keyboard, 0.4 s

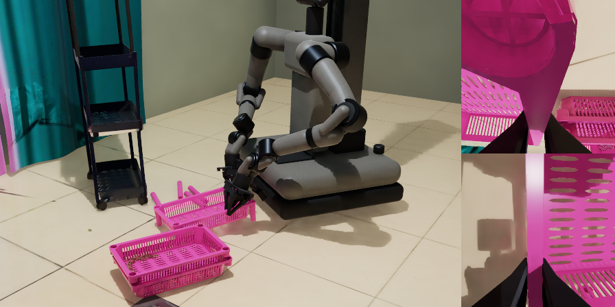R 15 795 1785, 8 94 -33, -88 -9 -46, 12. L -6 793 1614, -41 88 -23, 48 0 -88, 13. Camera 881, 0 34 94, 100 0 0

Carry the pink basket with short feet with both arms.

R> d1 f9 w1 x12 L> d2 f8 w3 x13
